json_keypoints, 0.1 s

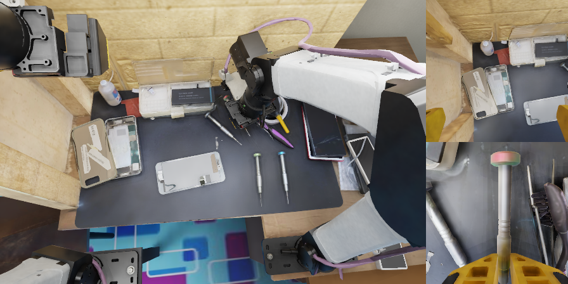R 320 -121 30, 15 8 -99, 41 -91 -2, 9. L 279 171 319, 49 0 -87, -2 -100 -1, 94. Camera 52 -4 570, 36 -7 -93, -8 -100 4
{"right": {"points": [302.7, -131.2, 148.2, 314.2, -107.9, 30.1, 326.2, -134.5, 29.6]}, "left": {"points": [220.2, 171.6, 423.0, 278.1, 114.3, 318.0, 280.6, 228.5, 319.2]}}

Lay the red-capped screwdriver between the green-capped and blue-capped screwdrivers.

{"right": {"points": [308.0, -129.9, 169.0, 327.6, -106.7, 52.2, 338.1, -129.9, 52.1]}, "left": {"points": [220.1, 171.6, 423.0, 278.1, 114.3, 318.0, 280.5, 228.6, 319.2]}}
